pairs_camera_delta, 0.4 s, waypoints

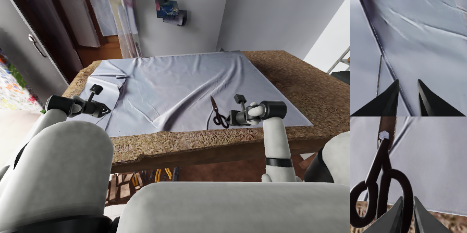R 267 21 678, -29 16 94, 96 8 28, 13. L -352 -31 689, 31 7 95, 91 27 -32, 23. Base. Camera 551, 1 -70 -72

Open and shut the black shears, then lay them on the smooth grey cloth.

R: position x=+2 y=+19 z=+17 rotation rx=-0.3 ry=+0.8 rz=-1.2 grip=-13 | L: position x=-43 y=+8 z=+7 rotation rx=+0.0 ry=-0.1 rz=+2.3 grip=-1 | base forward=+0 left=+0 turn_left=+0.0
